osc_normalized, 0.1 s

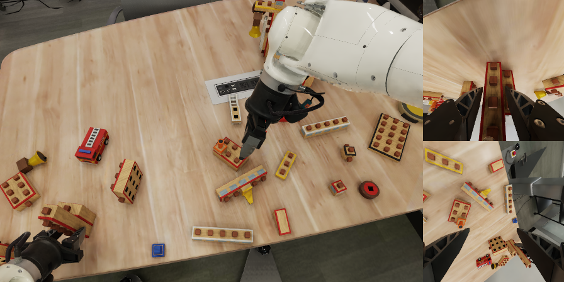R 457 -193 225, -21 37 -91, -82 43 36, 88. L 402 254 65, 66 -25 -71, 35 94 0, 42. Camera 171 -46 744, 50 -12 -86, -24 -97 0

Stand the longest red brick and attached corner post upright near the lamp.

[-0.015, 0.082, -0.020, 0.015, -0.014, 0.007, -0.96, -0.036, 0.014, 0.038, 0.000, 0.000, 0.000, 0.05]
